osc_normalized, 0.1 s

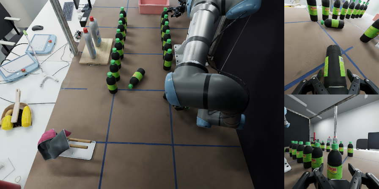R 165 -449 119, 85 52 -4, 52 -85 0, 88. L 160 501 26, 44 -45 -78, -55 -82 16, 88. Camera 381 1143 993, 2 -58 -81, -100 -2 0

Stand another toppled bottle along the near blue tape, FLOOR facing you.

[0.000, 0.000, 0.000, 0.000, 0.000, 0.000, -1.00, 0.000, 0.002, 0.002, 0.000, 0.000, 0.000, -0.09]
